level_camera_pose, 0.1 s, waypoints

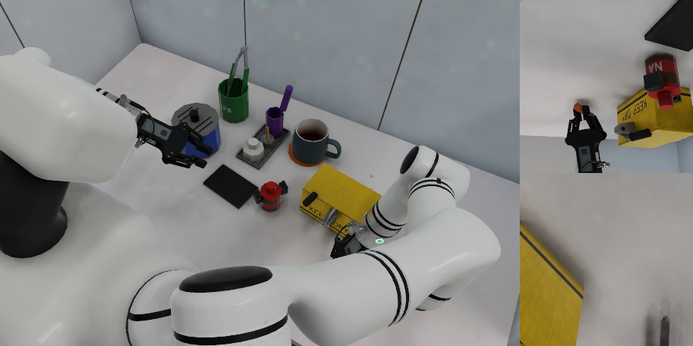R 152 814 346, -30 95 -7, 23 0 -97, 16. L -110 636 503, 88 41 -24, 27 0 96, 27. Camera 835, 0 81 59, 100 0 0
R538704337470595493523500403016 L472659376588541476527500596027

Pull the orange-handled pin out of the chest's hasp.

R538705337471595493523500403000 L472659376588541476527500596026
